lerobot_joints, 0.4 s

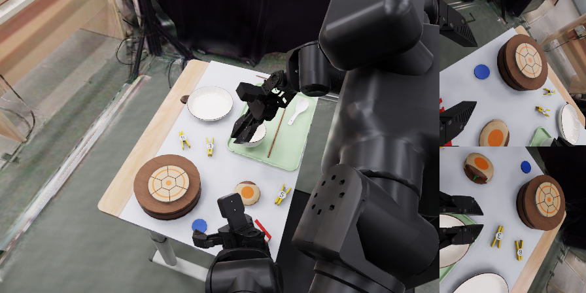R joints 24 -26 15 -152 15 83 35, 291 -157 100, 39 32 -86, 64 -77 0, 19. L joints -33 77 -91 -141 54 24 44, 261 143 79, 58 -28 -77, -63 -74 -21, 104. Camera 128 427 909, 21 -54 -82, -93 -36 0
{"right_j1.pos": 24.3, "right_j2.pos": -25.5, "right_j3.pos": 14.7, "right_j4.pos": -151.6, "right_j5.pos": 15.1, "right_j6.pos": 82.5, "right_j7.pos": 35.3, "right_grip.pos": 18, "left_j1.pos": -33.1, "left_j2.pos": 76.7, "left_j3.pos": -91.3, "left_j4.pos": -140.8, "left_j5.pos": 54.1, "left_j6.pos": 23.7, "left_j7.pos": 43.9, "left_grip.pos": 96}

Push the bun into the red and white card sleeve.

{"right_j1.pos": 24.7, "right_j2.pos": -25.0, "right_j3.pos": 15.2, "right_j4.pos": -151.4, "right_j5.pos": 16.9, "right_j6.pos": 82.1, "right_j7.pos": 36.7, "right_grip.pos": 18, "left_j1.pos": -9.0, "left_j2.pos": 70.2, "left_j3.pos": -101.1, "left_j4.pos": -124.9, "left_j5.pos": 26.6, "left_j6.pos": -16.7, "left_j7.pos": 55.1, "left_grip.pos": 100}
